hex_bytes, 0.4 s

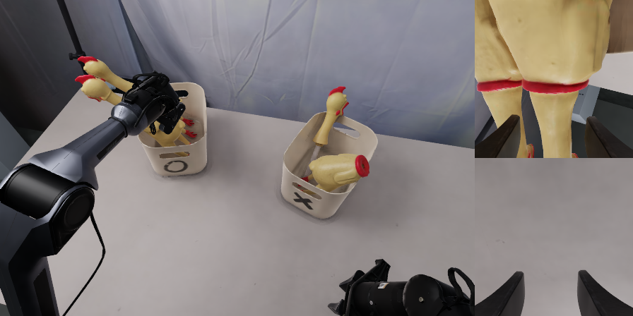R 204 640 149, -28 93 25, -62 2 -78, 40. L -258 508 557, -53 63 57, -46 35 -81, 48. Camera 723, 0 79 61, 100 0 0

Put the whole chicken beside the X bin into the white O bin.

8008008008008008009987FD8006878997AF75E837
